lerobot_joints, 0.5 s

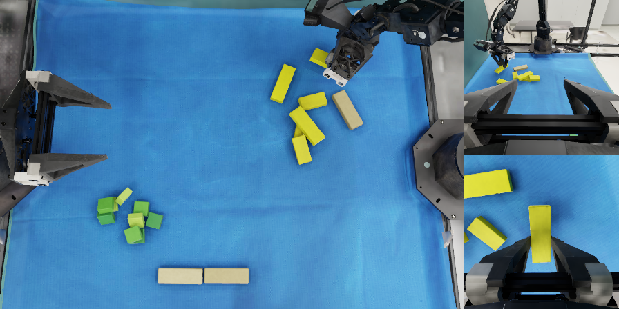R joints -44 4 40 4 35 -19, 226 -224 41, 9 16 -98, 88 -47 1, 27. L joints 0 -54 70 -1 -11 0, 0 181 278, 0 -99 -10, -100 -1 1, 68. Camera -158 8 801, 23 -2 -97, 0 -100 2
{"right_j1.pos": -43.6, "right_j2.pos": 4.3, "right_j3.pos": 40.0, "right_j4.pos": 4.3, "right_j5.pos": 35.5, "right_j6.pos": -18.9, "right_grip.pos": 40, "left_j1.pos": 0.2, "left_j2.pos": -53.9, "left_j3.pos": 70.4, "left_j4.pos": -1.3, "left_j5.pos": -10.8, "left_j6.pos": 0.2, "left_grip.pos": 100}

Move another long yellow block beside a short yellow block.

{"right_j1.pos": -43.6, "right_j2.pos": 7.7, "right_j3.pos": 39.1, "right_j4.pos": 4.8, "right_j5.pos": 32.1, "right_j6.pos": -19.6, "right_grip.pos": 21, "left_j1.pos": 0.2, "left_j2.pos": -53.9, "left_j3.pos": 70.4, "left_j4.pos": -1.3, "left_j5.pos": -10.8, "left_j6.pos": 0.2, "left_grip.pos": 100}
